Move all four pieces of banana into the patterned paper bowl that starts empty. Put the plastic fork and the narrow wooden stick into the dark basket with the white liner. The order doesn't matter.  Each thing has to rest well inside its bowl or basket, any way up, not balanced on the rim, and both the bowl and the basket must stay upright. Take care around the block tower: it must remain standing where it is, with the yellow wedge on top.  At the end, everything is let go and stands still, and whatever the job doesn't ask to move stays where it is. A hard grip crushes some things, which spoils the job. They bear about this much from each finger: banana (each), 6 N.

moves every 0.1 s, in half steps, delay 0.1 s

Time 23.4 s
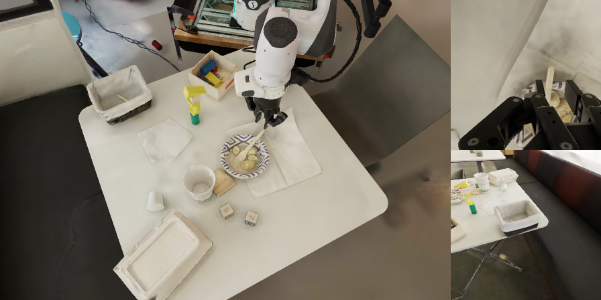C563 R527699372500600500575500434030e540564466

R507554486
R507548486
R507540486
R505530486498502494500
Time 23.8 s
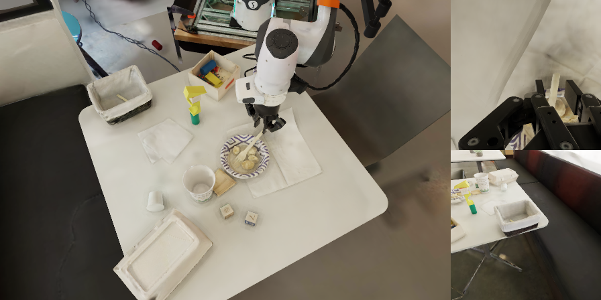C563 R527707372498600501574502433030e542567462

R505524486498500494500
R507522488498500494500
R507520488499500492500
R509522489501500492500
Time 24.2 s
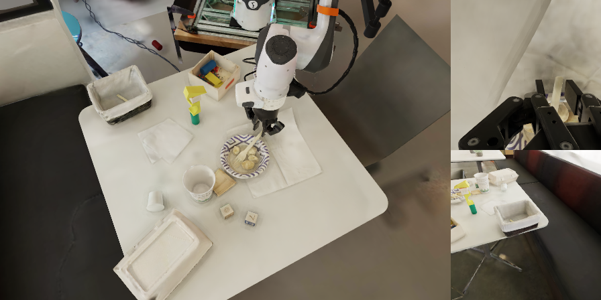C563 R526711372497600501574503433030e543569460

R507518488501500492500
R507512488498498494500
R507508488498498494500
R509504491499500492500
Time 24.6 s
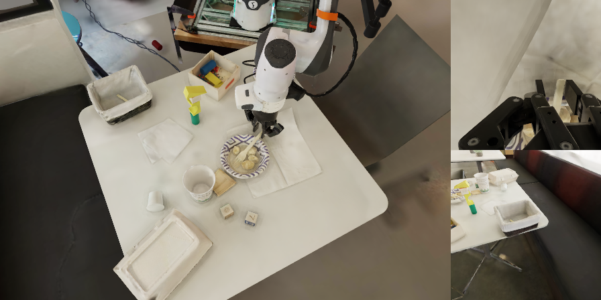C563 R526712372497600501574503433030e544570458

R509504491499500492500
R509502491499500492500
R507502492
R502502494
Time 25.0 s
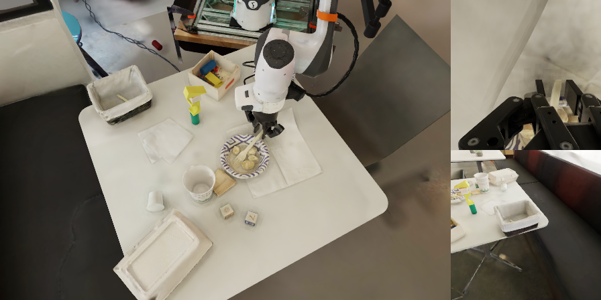C563 R527713371500600500574500433030e543570458

hold
hold
hold
hold
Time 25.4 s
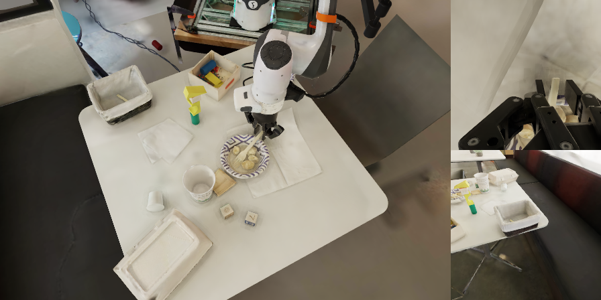C563 R527713370501600500574500433030e543571457

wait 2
R500498502502500500470
R500498502502500500470
R500498502502500500473
R500500504502500500482
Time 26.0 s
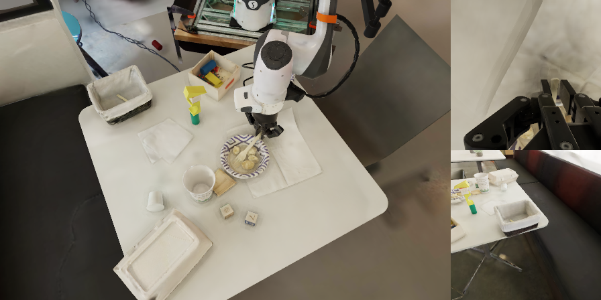C563 R527713370501600500574500433014e543571457

R500500504502500500491
R500500504500500500491
R500500502500500500491
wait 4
R500474502
R500450502
R500412502
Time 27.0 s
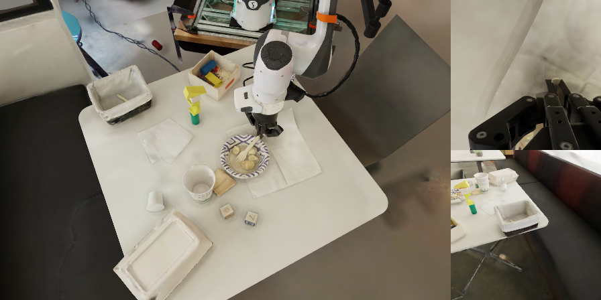C563 R527712370501600501574500433008e542570459

R500382502
R502398506
R503430510
R503464512
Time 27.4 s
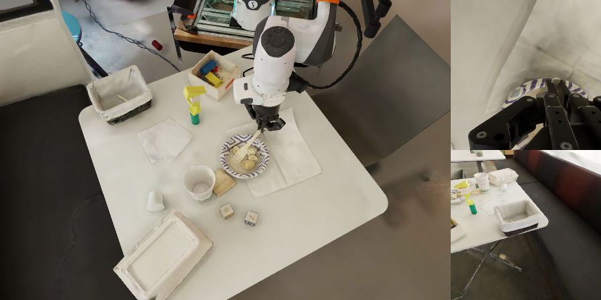C563 R527699369502600500574498433008e540566463

R501488516
R499498516502502506492
R499498514502502506492
R499496510
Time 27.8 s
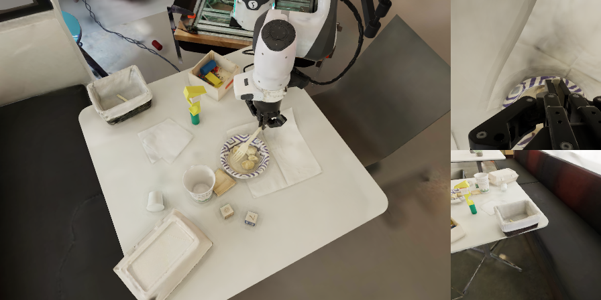C563 R527698370501600501574500433008e539564465

R500492506
R500492502
R498492500
R500496500
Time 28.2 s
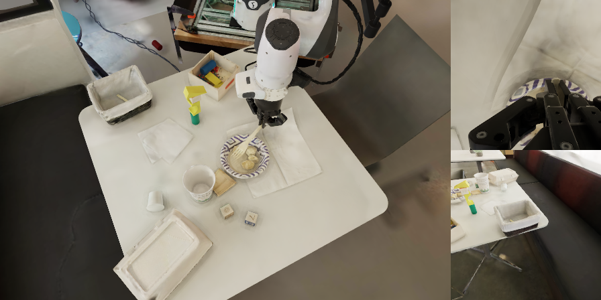C563 R527698371500600501574501433008e540564466

hold
hold
hold
hold
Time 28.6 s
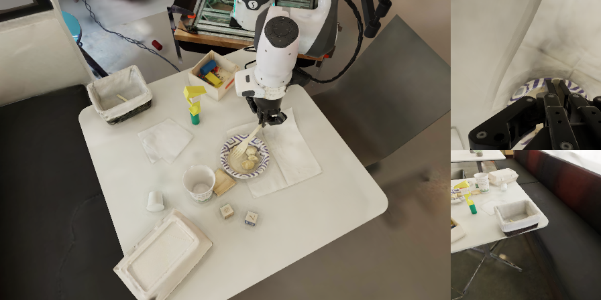C563 R527697371500600501574500432008e539563467

R500502496
R500502496
R500502496
R500502496
R500502496
R474480502500498500492
R445460508502496498492
R410430517502494498492
R388408526504494494492
R377392533505492492492
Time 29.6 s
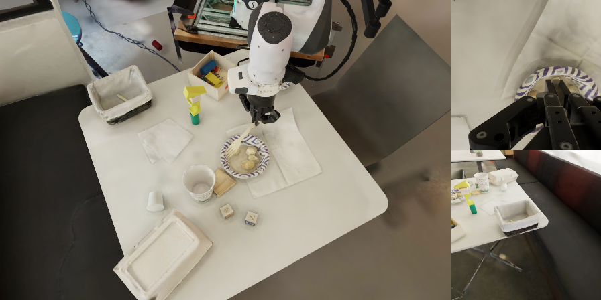C563 R520693371499600501574501433008e536562469

R377386535507492490492
R381386535507490492492
R385390534507490492492
R383396534507488492492
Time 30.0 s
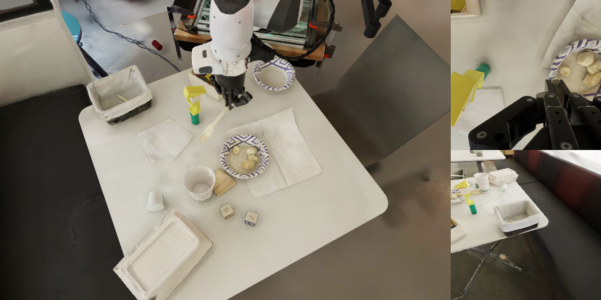C563 R498676376501600502576501435008e527557477

R381402535506488494492
R391418536506490494492
R403432533506490496492
R415442532506490496492
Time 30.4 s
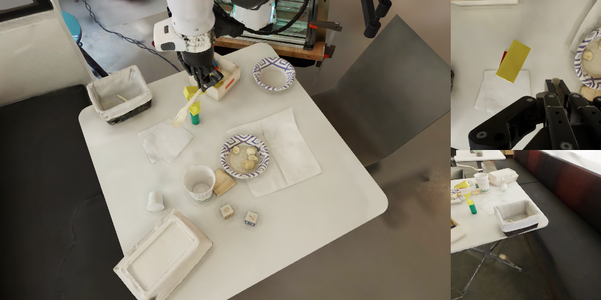C563 R482665381503600504578500437008e522555482

R440458522504492496492
R440462526504492496492
R434462529504492496492
R423460536506492496492
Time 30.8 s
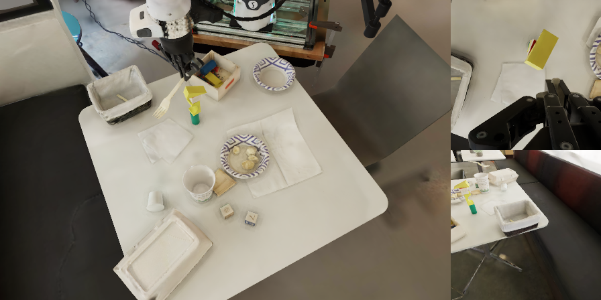C563 R472659385503600505579500439008e520555484

R436464529504492496492
R433468533504492496492
R431470537504492496492
R423472542504492496492
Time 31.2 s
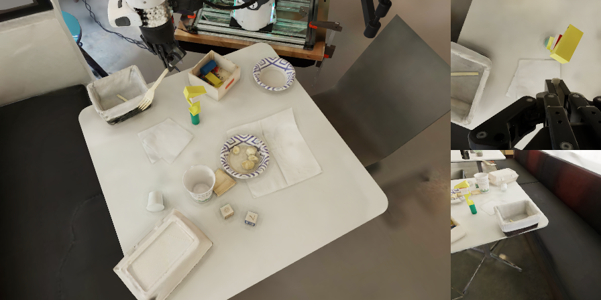C563 R462656390504600506580501440008e518555485

R437476534504492496492
R435480537504492496492
R433486541506492496492
R424488547506490496492
